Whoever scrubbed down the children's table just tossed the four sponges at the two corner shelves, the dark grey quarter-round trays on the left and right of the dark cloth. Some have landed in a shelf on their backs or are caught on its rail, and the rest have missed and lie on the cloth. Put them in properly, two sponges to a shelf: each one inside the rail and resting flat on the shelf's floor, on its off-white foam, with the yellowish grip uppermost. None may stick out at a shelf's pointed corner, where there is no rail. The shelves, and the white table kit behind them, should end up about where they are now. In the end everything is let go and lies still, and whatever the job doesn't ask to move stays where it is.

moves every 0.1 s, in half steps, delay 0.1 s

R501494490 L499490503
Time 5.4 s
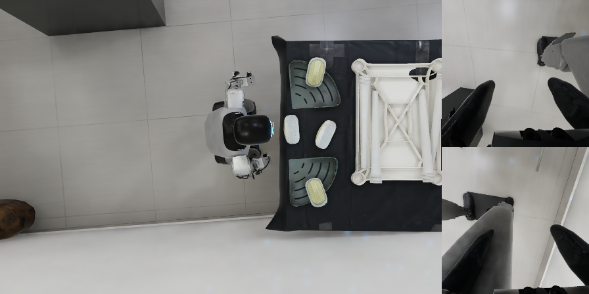C593 R528999214520598501528496404078e510972215 L504999325509598517516515402078e497969304

R502488482 L501480504
R510476472 L512464507
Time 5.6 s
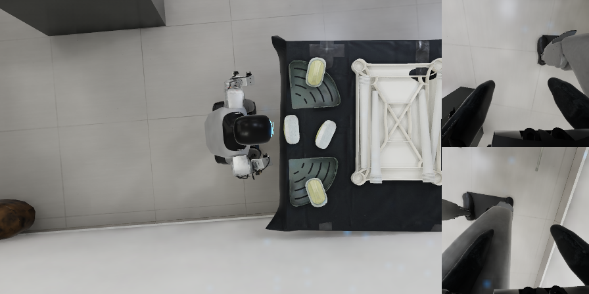C593 R528999213520598501528495404078e508972214 L503999325507598517515515402078e494969304

R506470465 L518456505498502494500
R510456460503500493500 L518446505496504491500
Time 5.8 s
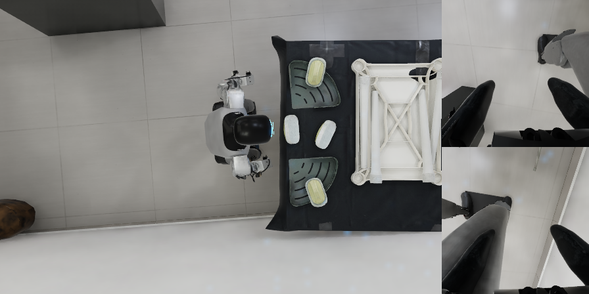C593 R528999210520598501528495404078e502972212 L503999325508598516515515402078e486968304

R508446457505500489500 L518438505495506489500
R515430461508498483500 L519426504495508484500
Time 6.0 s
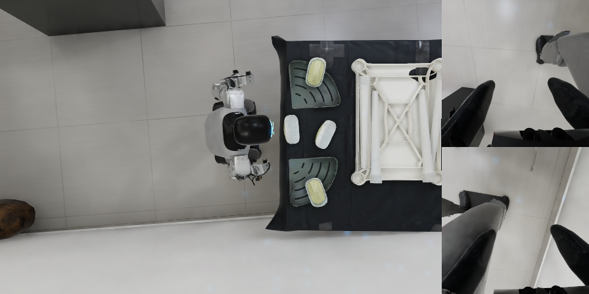C593 R528999205521598501529495404078e497971209 L503999325509598515513513402078e480966304

R514420462508500480500 L522418500492510481500
R513402465511500476500 L526406492492514477500
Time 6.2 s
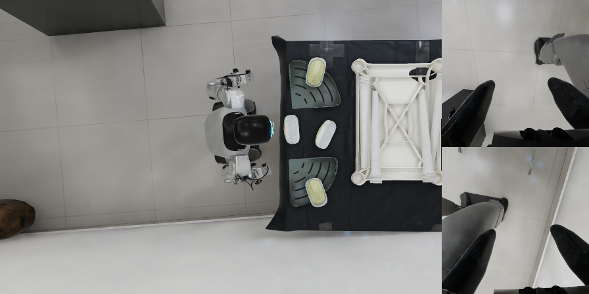C593 R527999201525597503530495405078e490968206 L503999326513598513511511401078e474963304

R514390467512500471500 L531396489491516472500
R514374474514500467500 L538382482490520466500
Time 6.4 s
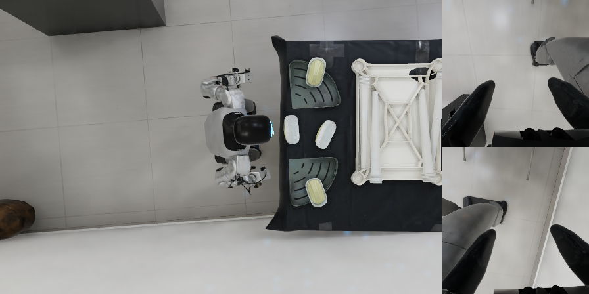C593 R526999198530595506530496405078e483964203 L504999324519598509507508401078e468959305

R517364479515500464500 L543372479487522463500
R524356489514498460500 L551368471488522460500
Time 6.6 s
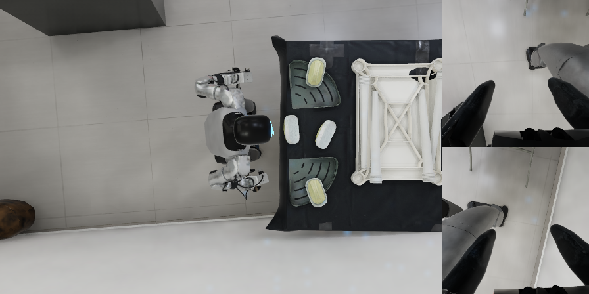C593 R525999196537592510530498405078e476959201 L505999322527596504502503400078e463953305

R526352495514498460500 L557366467489524457500
R530352502514498460500 L562368464489524454500
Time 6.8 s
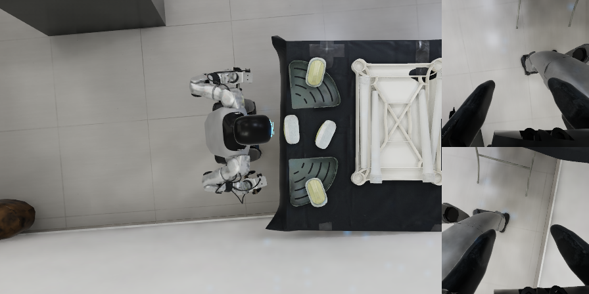C593 R526999195546587514530499405078e470953200 L508999319537593497495499400078e458947306

R533350507512498461500 L564370463492524455500
R540352514511498462500 L570376461492522455500
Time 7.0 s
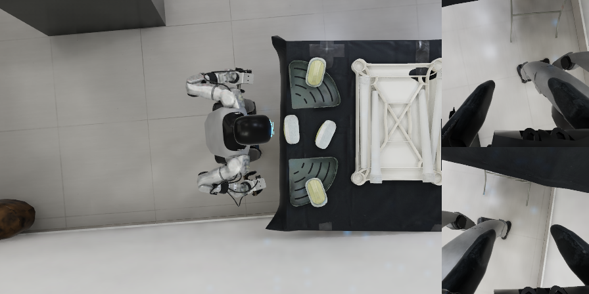C593 R527999196555581518531500405078e465947200 L512999316548587490488496401078e455942305

R544356519511498462500 L573378459493522457500
R555364526510498465500 L580384457494520458500
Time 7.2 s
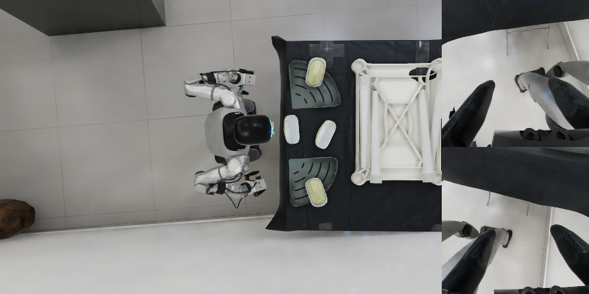C593 R531998197564574522532500405078e462943201 L518998312558580485481495402078e453939305

R560370530509498470500 L583388455496518462500
R563390530508498476500 L582402458498516468500
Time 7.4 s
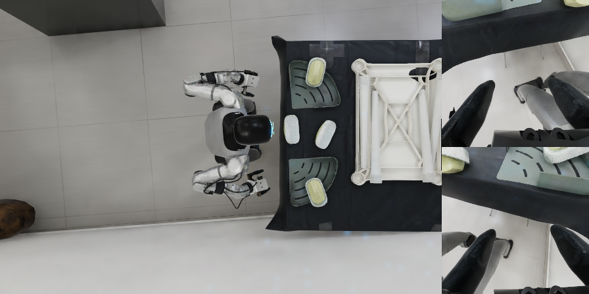C593 R536987200571566525533500405078e461941202 L525988308566572479475495403078e453938305

R563408530505500482500 L580414462499514472500
R555434526505502489500e537456414 L575430468497510478500e549474597
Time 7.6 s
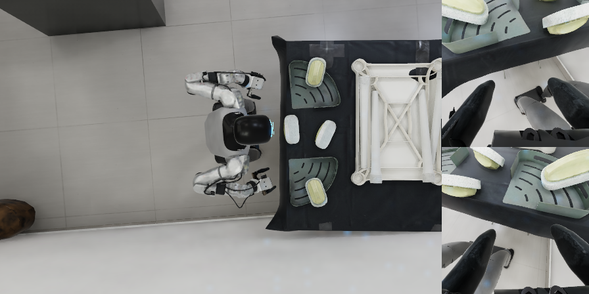C593 R542977203576560527534500406078e463941198 L533980304572565475469497405078e456940309

R548450526506502494500 L573440469495506482500
R555454526506504494500 L581444471493502486500
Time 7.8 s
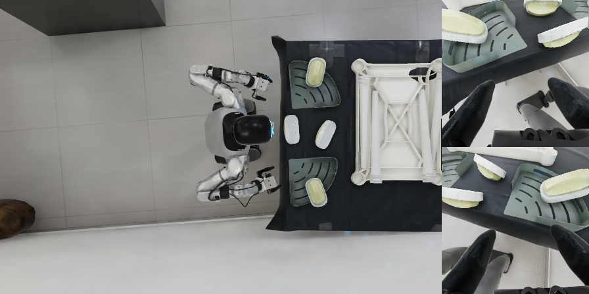C593 R547973205576558527534499406078e467937190 L540975302574561472465500406078e461938318

R566452528504502495500 L585448473493500490500
R577456530 L579462479
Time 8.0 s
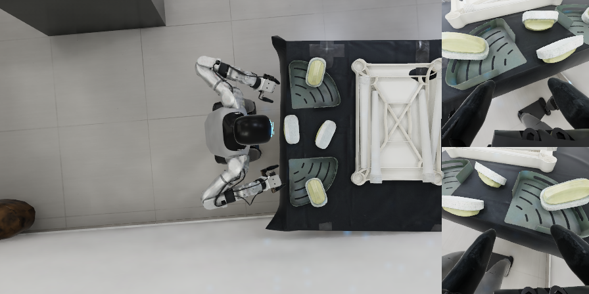C593 R552969207577557528534499406078e473934182 L548970299577557470463500407078e469937326

R584466526 L575474487
R571482513502506503500 L570486490499496506500
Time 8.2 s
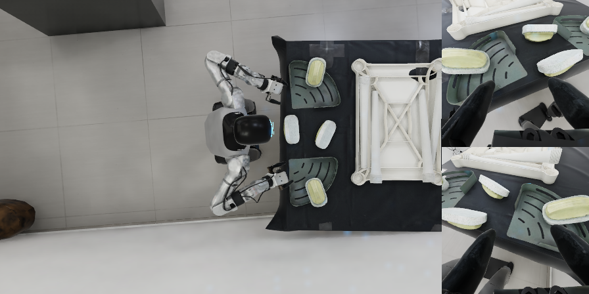C593 R560965211578555529536498407078e484933176 L556966297578555469462501407078e479939331

R555496507502508506500 L567490492499496506500
R531500499502508503500 L555496497499496506500
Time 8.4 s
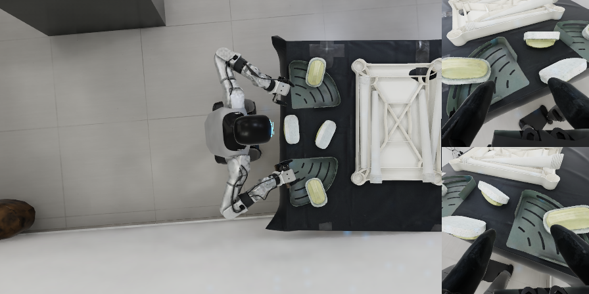C593 R566963212578556529535499406078e493933173 L563964295578555469463501407078e489939334

R514498496 L545498499
R503496493 L526500502
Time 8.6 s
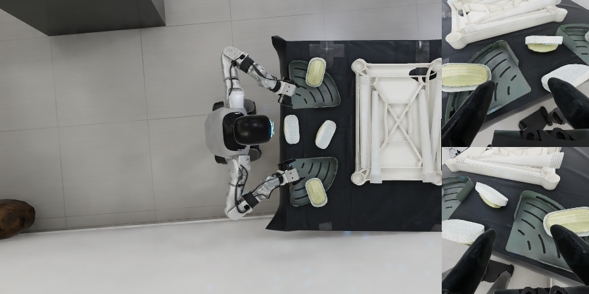C593 R569964213577557528534500406078e497932172 L567964295577556469463499407078e495939335

R504492495 L512498504
R505490497 L503494505
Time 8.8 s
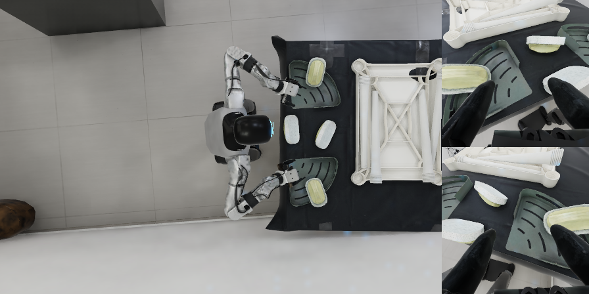C593 R568965213577558528533500406078e497932172 L569965294576558469464498407078e498940335

R507490496 L505488504
R505490497 L507486503501498494500
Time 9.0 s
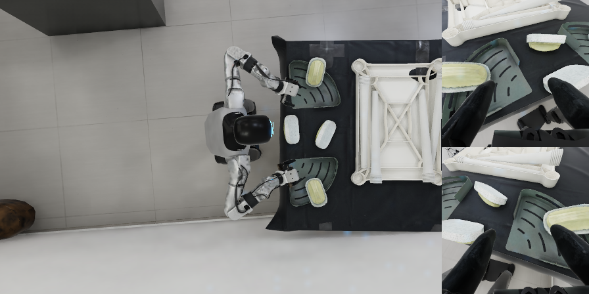C593 R569964212577557527533500406078e497932172 L569965294575558469464498407078e498940335

R503494498 L508484504501498494500
L507486503
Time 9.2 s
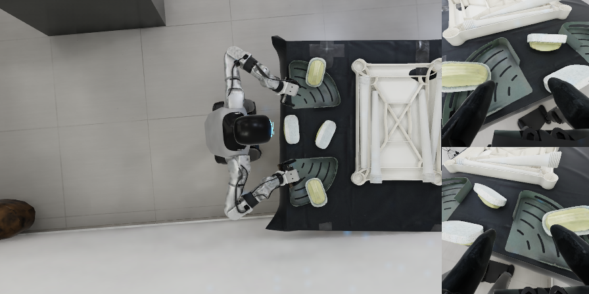C593 R569964212578556527533500406078e497932172 L569965295576558470464498407078e498940335

L503490501
L502494499
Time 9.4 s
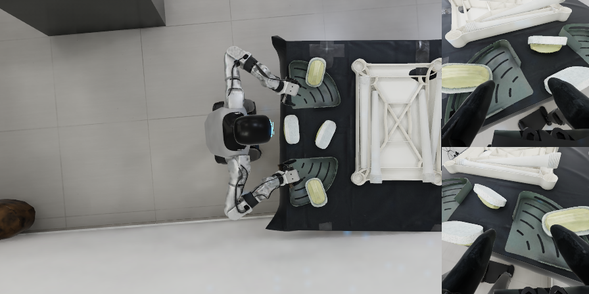C593 R569963212578556527533500405078e497932172 L570964295576557470465499407078e498939335

hold
hold
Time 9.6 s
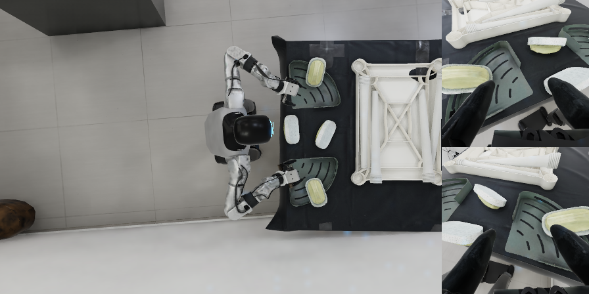C593 R569963212578556527533500405078e497932172 L570964295577557470464499407078e498939335

hold
hold
R502500499499510503460 L502500503510504501460
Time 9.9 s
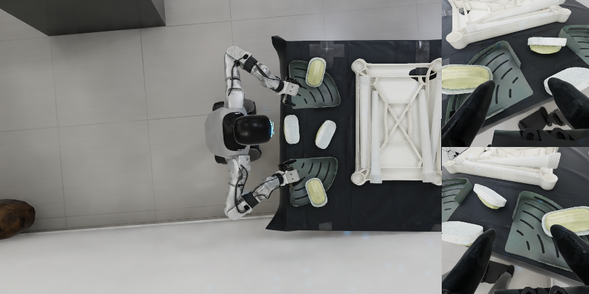C593 R569963212578556527533500405078e497932172 L570964295577557470464499407078e498939335

R503502498501520504460 L503502505521510503460
R507506493504540507474 L510506515542520506474
